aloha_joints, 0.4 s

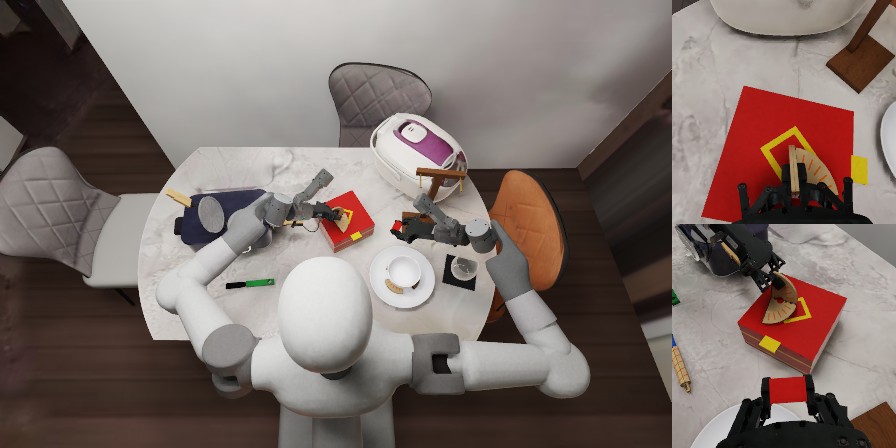R joints 5 78 -5 -112 57 29 45, 416 -195 216, 39 74 -55, 89 -46 0, 30. L joints -64 37 68 -93 -82 49 3, 518 3 143, 39 -63 -67, -73 -65 19, 6. Camera -95 -10 1202, 47 1 -88, 0 -100 -1
[-1.116, 0.643, 1.182, -1.628, -1.439, 0.860, 0.047, 0.08, 0.083, 1.357, -0.087, -1.955, 0.990, 0.507, 0.793, 0.42]

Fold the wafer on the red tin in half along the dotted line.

[-1.150, 0.645, 1.295, -1.759, -1.206, 0.828, 0.100, 0.00, 0.083, 1.357, -0.087, -1.955, 0.990, 0.507, 0.793, 0.25]
